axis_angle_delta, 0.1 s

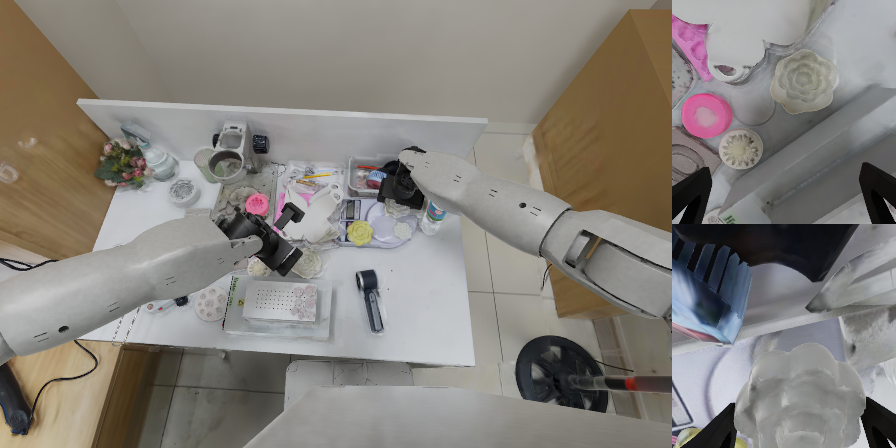R 592 -119 89, 7 -2 -100, -25 -97 1, 74. L 414 193 184, 18 -15 -97, -64 -77 0, 89. Base. Head 0 66. Camera 160 60 935, 40 0 -92, 1 -100 1

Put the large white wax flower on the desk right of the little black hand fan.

right position: 0.0 0.2 0.3; rotation: 0.05 -0.43 0.90 0.7; gripper: 3.3
left position: 0.0 0.0 0.0; rotation: 0.33 -0.80 0.50 0.1
base: 0.0 0.0 0.0
